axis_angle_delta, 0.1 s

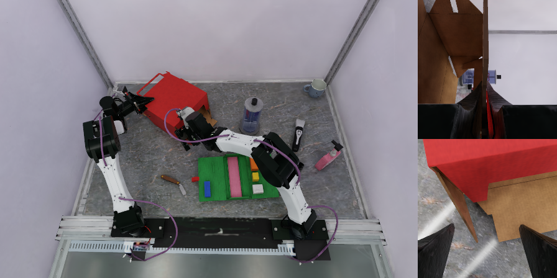R 379 115 64, 58 51 -64, 67 -75 0, 86. L 542 301 124, 68 -73 0, 0 1 100, 2. Camera -153 -5 970, 50 4 -87, 2 -100 -4

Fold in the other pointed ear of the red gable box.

right position: 0.1 0.1 0.1; rotation: 0.84 -0.48 -0.26 0.4
left rotation: -0.07 0.16 0.98 0.1; gripper: 0.0
